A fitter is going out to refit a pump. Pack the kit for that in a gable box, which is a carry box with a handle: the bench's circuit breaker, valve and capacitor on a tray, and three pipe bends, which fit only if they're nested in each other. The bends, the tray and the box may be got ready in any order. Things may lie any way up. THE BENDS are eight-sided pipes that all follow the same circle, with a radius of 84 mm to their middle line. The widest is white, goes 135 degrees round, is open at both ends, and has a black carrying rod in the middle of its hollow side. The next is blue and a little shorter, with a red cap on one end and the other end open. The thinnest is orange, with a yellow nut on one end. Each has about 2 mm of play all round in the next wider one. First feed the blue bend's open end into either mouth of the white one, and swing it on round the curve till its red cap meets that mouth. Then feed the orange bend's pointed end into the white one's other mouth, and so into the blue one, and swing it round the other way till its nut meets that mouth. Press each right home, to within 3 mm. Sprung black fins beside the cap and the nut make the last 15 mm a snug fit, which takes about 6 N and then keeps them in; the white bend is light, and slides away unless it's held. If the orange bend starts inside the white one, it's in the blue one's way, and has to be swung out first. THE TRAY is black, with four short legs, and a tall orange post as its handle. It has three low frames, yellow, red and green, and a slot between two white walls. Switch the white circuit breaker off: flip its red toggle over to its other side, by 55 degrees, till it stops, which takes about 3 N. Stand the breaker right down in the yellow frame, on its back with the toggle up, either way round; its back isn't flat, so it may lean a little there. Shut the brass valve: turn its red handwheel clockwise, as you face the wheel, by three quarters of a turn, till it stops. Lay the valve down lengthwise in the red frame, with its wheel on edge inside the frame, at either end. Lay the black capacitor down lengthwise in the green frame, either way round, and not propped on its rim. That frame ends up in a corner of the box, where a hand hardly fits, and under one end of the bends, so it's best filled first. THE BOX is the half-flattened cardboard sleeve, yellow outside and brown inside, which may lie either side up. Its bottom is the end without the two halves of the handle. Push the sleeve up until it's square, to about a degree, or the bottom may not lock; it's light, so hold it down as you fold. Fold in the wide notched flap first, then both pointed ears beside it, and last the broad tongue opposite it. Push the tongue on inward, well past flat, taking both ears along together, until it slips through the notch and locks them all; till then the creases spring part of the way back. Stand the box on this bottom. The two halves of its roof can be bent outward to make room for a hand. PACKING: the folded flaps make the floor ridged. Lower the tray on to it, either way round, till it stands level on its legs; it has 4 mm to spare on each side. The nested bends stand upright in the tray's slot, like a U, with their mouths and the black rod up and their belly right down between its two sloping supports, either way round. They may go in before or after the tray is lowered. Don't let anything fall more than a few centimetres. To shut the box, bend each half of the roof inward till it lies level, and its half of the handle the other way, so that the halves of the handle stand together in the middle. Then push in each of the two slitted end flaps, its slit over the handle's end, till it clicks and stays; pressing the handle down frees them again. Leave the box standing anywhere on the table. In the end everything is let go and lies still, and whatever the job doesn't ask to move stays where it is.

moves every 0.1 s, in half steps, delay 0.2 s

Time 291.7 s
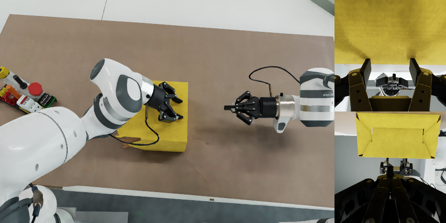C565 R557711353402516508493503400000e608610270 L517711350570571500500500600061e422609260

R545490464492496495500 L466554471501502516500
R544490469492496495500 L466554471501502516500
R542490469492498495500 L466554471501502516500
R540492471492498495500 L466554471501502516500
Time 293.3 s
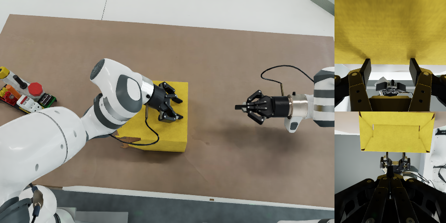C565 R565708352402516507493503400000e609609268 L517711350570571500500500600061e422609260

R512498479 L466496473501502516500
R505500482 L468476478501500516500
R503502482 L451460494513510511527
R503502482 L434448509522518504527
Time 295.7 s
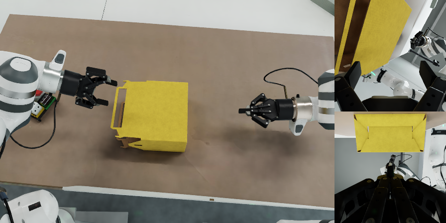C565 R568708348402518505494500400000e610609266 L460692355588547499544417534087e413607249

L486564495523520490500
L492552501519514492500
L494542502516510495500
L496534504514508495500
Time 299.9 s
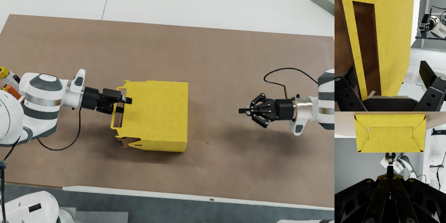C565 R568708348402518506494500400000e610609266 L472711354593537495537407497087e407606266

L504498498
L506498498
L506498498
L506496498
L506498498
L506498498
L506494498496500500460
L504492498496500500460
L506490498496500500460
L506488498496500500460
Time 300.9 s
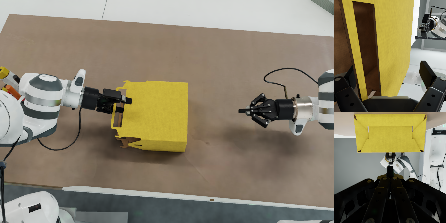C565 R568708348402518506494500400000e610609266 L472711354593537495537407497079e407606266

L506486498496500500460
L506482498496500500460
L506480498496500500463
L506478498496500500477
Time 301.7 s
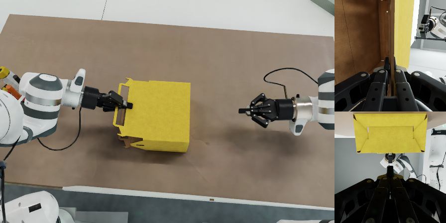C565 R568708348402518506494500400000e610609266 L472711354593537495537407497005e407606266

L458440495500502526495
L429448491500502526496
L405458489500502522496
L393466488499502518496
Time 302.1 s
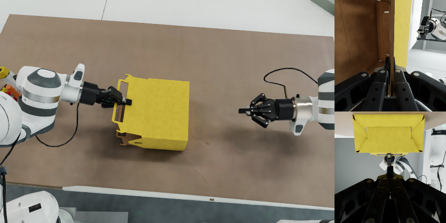C565 R568708348402518506494500400000e610609266 L471706356591541496541409498004e409606263

L391472486497502514496
L395474486497502512496
L415464486497502518496
L435456485498504524496
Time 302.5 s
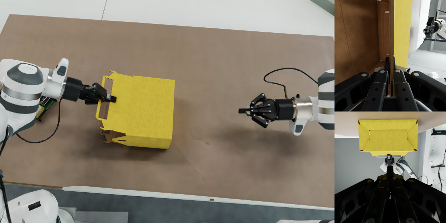C565 R568708348402518506494500400000e610609266 L458704357588547497547412497004e409606258

L485438481499504536496
L526426476500504546496
L558420471500502556496
L574424470501500562496
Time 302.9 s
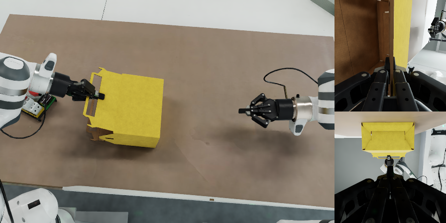C565 R568708348402518506494500400000e610609266 L448701358585552497552415497004e409606257

L576436472503498562496e552526396
L570446475505498560496e542524419
L545464481504498546496
L543470485501496544496
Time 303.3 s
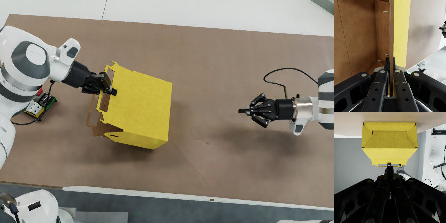C565 R568708348402518506494500400000e610609266 L462689356568573495573431495004e418609244

L545474489502496546496
L533478491501496540496
L545482489501496544496
L549486490502496548496
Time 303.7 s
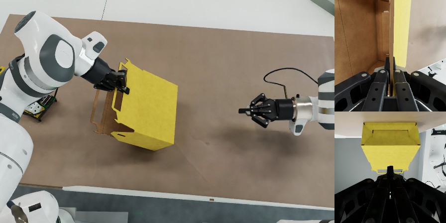C565 R568708348402518506494500400000e610609266 L473685355554584496584446494004e422610239

L535490491501494542496
L544494493501496544496
L548498496502496548496
L534502499499496540496
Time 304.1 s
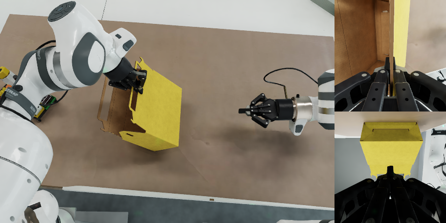C565 R568708348402518506494500400000e610609266 L483682353539592497592461493004e425611239

L542508501499496542496e504492558
L544512501498496546496
L530512502497496540496
L536518501497496540496
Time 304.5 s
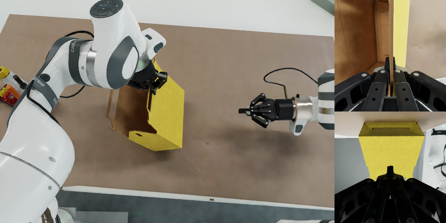C565 R568708348402518506494500400000e610609266 L494681352522598500597478493004e429612243

L530522502497496540496
L514518503497496536496
L510520503497494536496
L508520505499492540496
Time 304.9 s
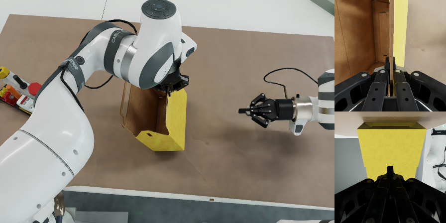C565 R568708348402518506494500400000e610609266 L506682351506600501599494492004e431612253

L510524505503490544496
L513526511508490548496
L501524518511490543496
L504526522513490541496
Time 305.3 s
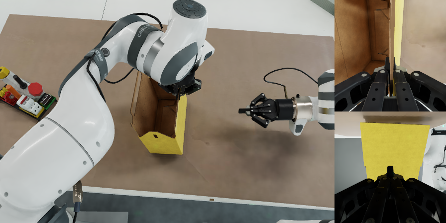C565 R568708348402518506494500400000e610609266 L512684349497600496599502490004e437615260

L506524522513490537496
L502518522510490531496
L504514522510490527496
L502514520510490525496
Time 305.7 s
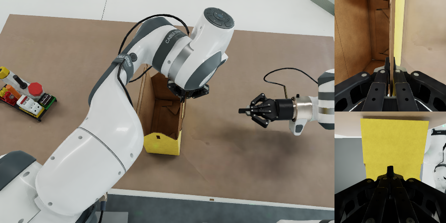C565 R568708348402518506494500400000e610609266 L516687349484599498598515490004e447621261

L503512518508490523496
L499510518508490521496
L499512518508490521496
L499512518508490521496
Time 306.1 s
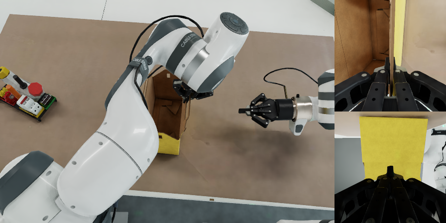C565 R568708348402518506494500400000e610609266 L518689349479598499597521490004e452625262

L503514516510490521496
L499512516510490519496
L495510516509490517496
L491508517507490515496
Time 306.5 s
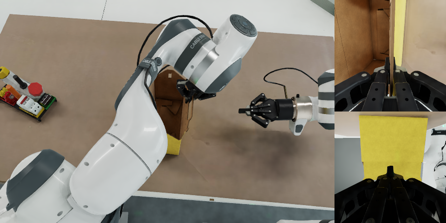C565 R568708348402518506494500400000e610609266 L520690349474597499596526490004e456629264

L489508515507488514496
L489508515507488512496
L487508515507490512496
L487508515507490512496
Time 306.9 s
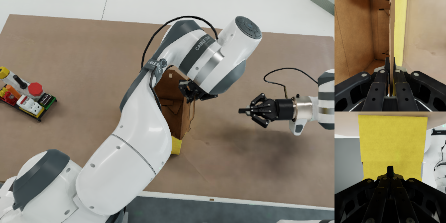C565 R568708348402518506494500400000e610609266 L521690349473596500596527490004e457631264

L487508515507490514496
L487508513507490514496
L487508513507490514496
L487508513507490512496
L487508515507490512496
L487508515507490512496
L487508513507490512496
L487508515507490512496
L487508515507490512496
L487508515507490512496
L487508515507490512496
L487508515507490512496
L487508513507492512496
L489506511505494510496
L493504509505496508496
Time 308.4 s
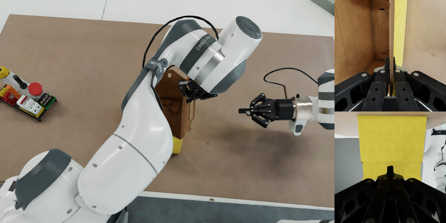C565 R568708348402518506494500400000e610609266 L520690350472596500596528492004e458631265

L492504507504498506496
L492504507
L492504507
L492504507
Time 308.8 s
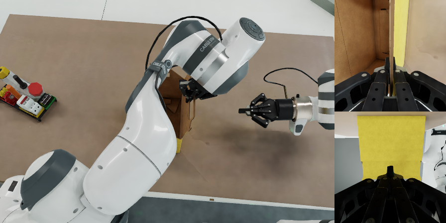C565 R568708348402518506494500400000e610609266 L520690350469595500595531494004e459633265

L496502504502498502496
L500500500500500500496
L500500498500500500540
L502500498500500500540
L502500498500500500540
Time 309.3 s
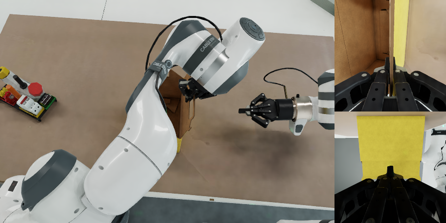C565 R568708348402518506494500400000e610609266 L520690351469595501595531494004e459633265

L502498498500500500533
L502496498500500498521
L502494498498500498509
L502492496
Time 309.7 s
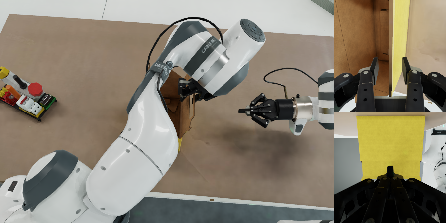C565 R568708348402518506494500400000e610609266 L520691351468595501594532495043e460634265

L502492496
L504492496
L504492496
L504492496
L504494496
L504494496
L510472497499502486500
L518450497498502474500
L526430496499502462500
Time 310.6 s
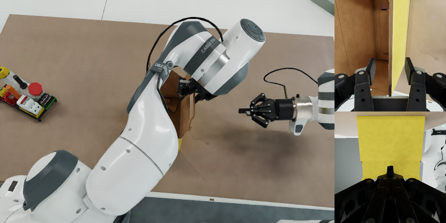C565 R568708348402518506494500400000e610609266 L520691351468595500595532495048e460633265

L527418490497504456500
L525414482492504452500
L522420476490504451500
L496422478489506463500
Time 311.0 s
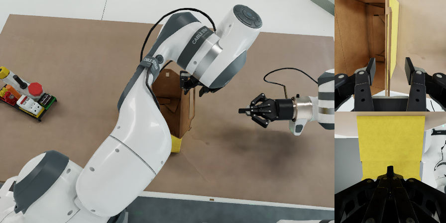C565 R568708348402518506494500400000e610609266 L523684353479598503598521496048e458631264

L472422480490508475500
L445440484491510485491
L421456490491512491491
L403474491492512497492
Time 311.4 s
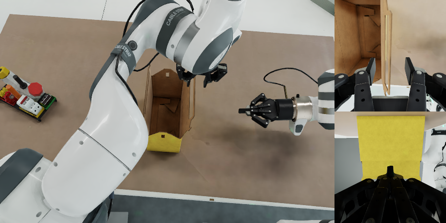C565 R568708348402518506494500400000e610609266 L524669353497600503600503496048e449623263

L419490486492512497500
L417502486492514497500
L413510491492516497500e407450491
L403516495492516497500e397450494
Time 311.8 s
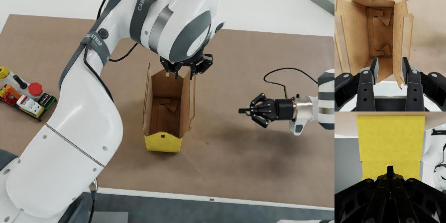C565 R568708348402518506494500400000e610609266 L513661354499600503600501495039e441618261

L423524494492516497500
L425532494492516497500
L422540498492518499500
L410542501492518501500
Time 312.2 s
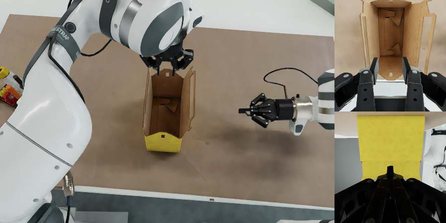C565 R568708348402518506494500400000e610609266 L502658355499600503600501493039e433613258

L430546501492516501500
L426550506492514503500
L422554506494514504500
L410554507494514504500
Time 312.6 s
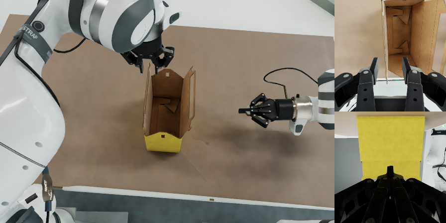C565 R568708348402518506494500400000e610609266 L489656356502600502599498489039e426610254

L426552504496512504500
L426552500496512504500
L422552498496512504500
L410554499496512504500
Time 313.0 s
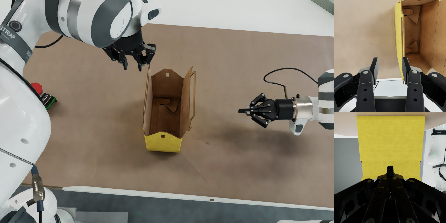C565 R568708348402518506494500400000e610609266 L478656358502600501599498486039e424609252

L427556496494510504500
L425558496494512502500
L421560496492512503500
L409560497492512503500
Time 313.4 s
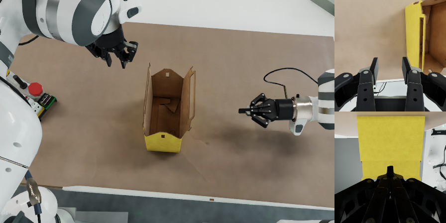C565 R568708348402518506494500400000e610609266 L466655360501600503599499483039e424610248

L429560495492510503500
L427560496492512503500e485496487
L425560496492512503500e483496489
L412562499492514503500
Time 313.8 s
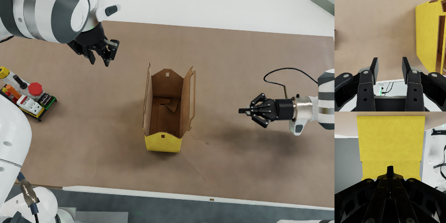C565 R568708348402518506494500400000e610609266 L454655362501600503598500481039e424610246

L426564498492512505500
L422566500492512507500
L418566500493514509500
L404566501493514509500
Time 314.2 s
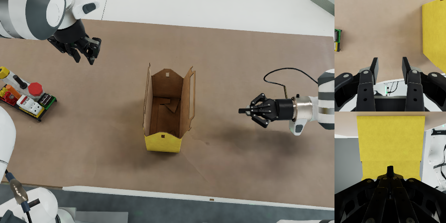C565 R568708348402518506494500400000e610609266 L443654363504600503598497479039e422609245

L420566500493512509500
L416566500493512509500
L410566503493514511500
L400566504491514511500
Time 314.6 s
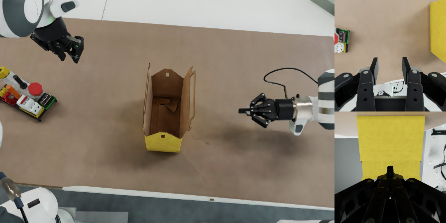C565 R568708348402518506494500400000e610609266 L432654364505600503597496476039e421609244

L418566500491512511500
L416568502491512511500
L412568505491514511500
L402570507489516511500
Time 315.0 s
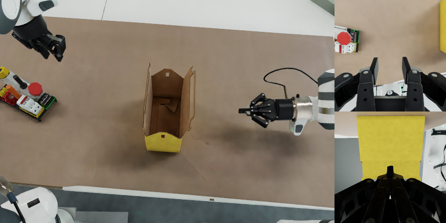C565 R568708348402518506494500400000e610609266 L420654366504600504597497474039e419609245

L420570504489514509500
L420570508488514507500
L417572510486514507500
L405572515486516507500
